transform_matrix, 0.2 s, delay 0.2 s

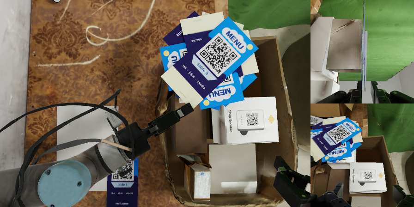R 379 -282 429, 49 1 -87, -3 -100 -2, 88. L 481 -91 312, 50 -86 0, 1 1 100, 19. Camera 444 1 859, 9 -4 -99, 0 -100 4
right matrix: 0.873 -0.027 0.487 0.379 -0.035 -0.999 0.007 -0.282 0.486 -0.024 -0.873 0.429; gripper: 0.088
left matrix: 0.864 0.006 0.503 0.481 0.503 0.008 -0.864 -0.091 -0.009 1.000 0.004 0.312; gripper: 0.019

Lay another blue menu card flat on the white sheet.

right matrix: 0.873 -0.027 0.487 0.379 -0.035 -0.999 0.007 -0.282 0.487 -0.024 -0.873 0.429
left matrix: 0.864 0.006 0.503 0.484 0.503 0.008 -0.864 -0.097 -0.009 1.000 0.004 0.311; gripper: 0.000
